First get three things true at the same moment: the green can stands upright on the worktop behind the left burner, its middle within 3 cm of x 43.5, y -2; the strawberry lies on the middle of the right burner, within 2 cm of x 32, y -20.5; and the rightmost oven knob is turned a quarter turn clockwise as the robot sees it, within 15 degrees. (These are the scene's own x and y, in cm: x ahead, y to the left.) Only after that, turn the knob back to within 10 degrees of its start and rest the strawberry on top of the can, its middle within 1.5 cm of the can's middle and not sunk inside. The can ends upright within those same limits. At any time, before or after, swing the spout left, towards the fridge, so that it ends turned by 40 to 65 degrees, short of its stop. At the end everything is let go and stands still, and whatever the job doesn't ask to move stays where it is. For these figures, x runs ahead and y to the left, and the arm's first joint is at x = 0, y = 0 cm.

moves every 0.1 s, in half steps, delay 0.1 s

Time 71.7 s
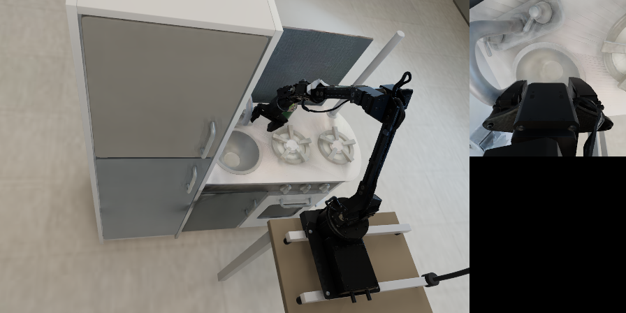C557 R573701396475597504406475525052

R426498492502522501500
R425498499502524501500
R434496504503518503500
R445500503502512501500
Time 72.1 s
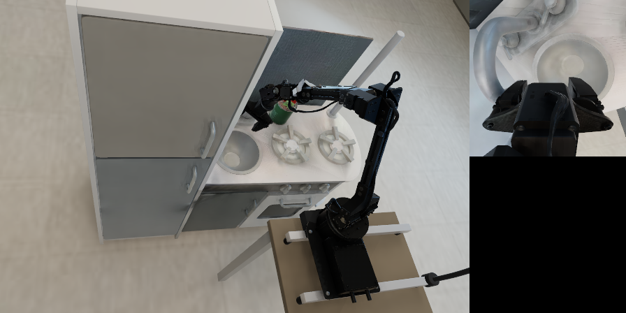C557 R562700396477597510413475543052

R491498495
R530496486
R560492485
R570488491
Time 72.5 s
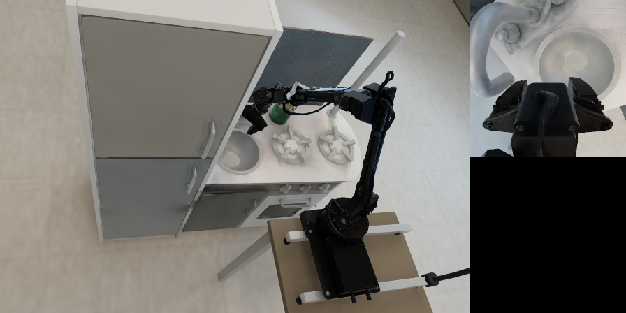C557 R564702393479597509412477542052

R571486500503508503500
R574486502503508503500
R577484502500508503500
R576484503500510503500
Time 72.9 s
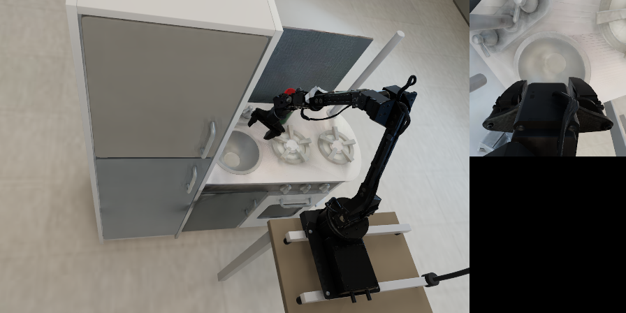C557 R577700391478597509412476541052

R574474505502510501500
R571466505502508501500
R565462507503508503500
R543472508500508503500
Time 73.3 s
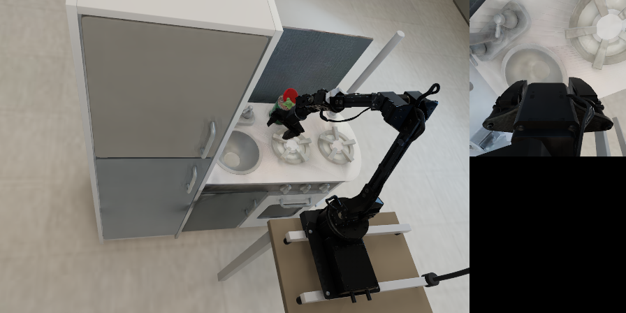C557 R590696392478597512413475542052

R547454506500506503500
R560432506
R548444511504506501500
R525472513506508500500
